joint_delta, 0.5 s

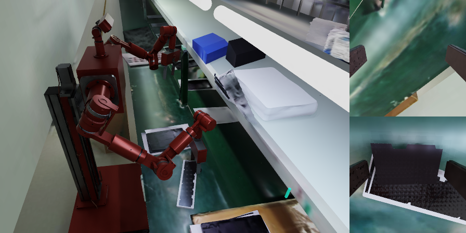R joints 146 -80 -116 -74 32 121 21, 411 -267 25, 0 0 -100, 8 -100 0, 88. L joints -140 -66 117 -112 -72 141 -22, 359 410 212, -12 -3 -99, -64 -76 10, 94. Camera 184 -1124 925, 12 82 -56, 99 -14 0

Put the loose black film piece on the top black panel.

R488501501487497497506499
